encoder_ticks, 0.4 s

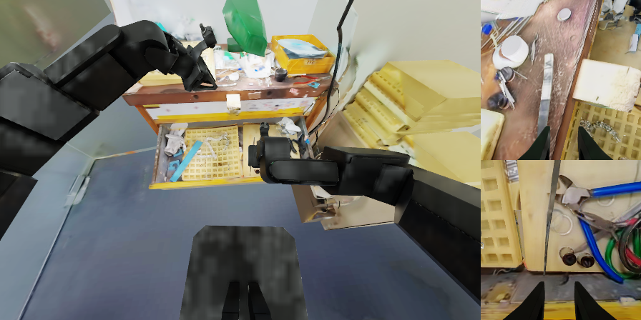R joints -48 19 87 -112 -28 -89 90, 476 -42 113, 35 8 -93, 4 -100 -7, 22. L joints 65 -40 -58 90 61 -29 -56, 644 117 302, 43 -57 -71, -90 -36 -26, 20. Torso joints 123. Base. Camera 219 21 539, 52 1 -85, 2 -100 0
1507,2259,3037,771,1726,1039,3068,22,2789,1591,1392,3066,2747,1718,1415,20,123,0,0,2048

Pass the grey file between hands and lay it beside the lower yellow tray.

1550,2242,3026,797,1740,1034,3050,22,2764,1578,1404,3096,2743,1724,1418,22,117,0,0,2048
